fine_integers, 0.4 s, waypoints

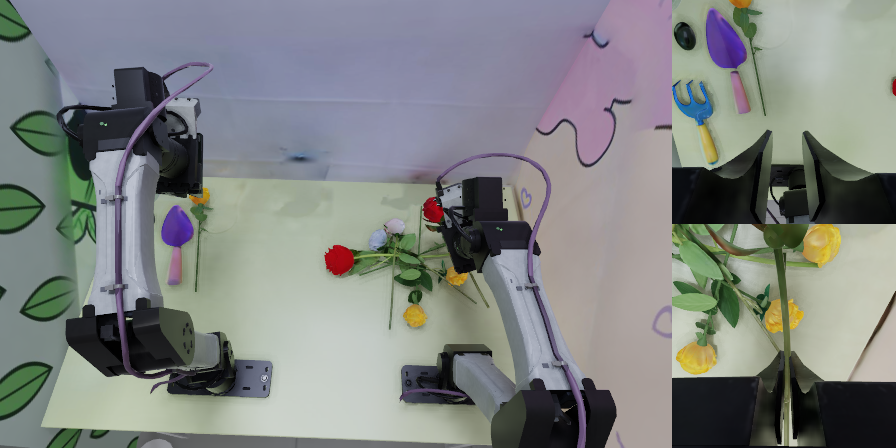R 215 -245 130, 47 -5 -88, 30 -93 21, 4. L 268 269 269, 48 0 -88, 0 -100 0, 26. Camera -157 0 870, 52 1 -86, 3 -100 0
21476,-24458,13016,28776,5160,7011,381,26811,26908,26860,-30426,-18,-7733,2575

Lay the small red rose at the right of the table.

25968,-34124,10023,28494,152,7089,0,26803,26902,26865,-30422,-10,-7755,2590
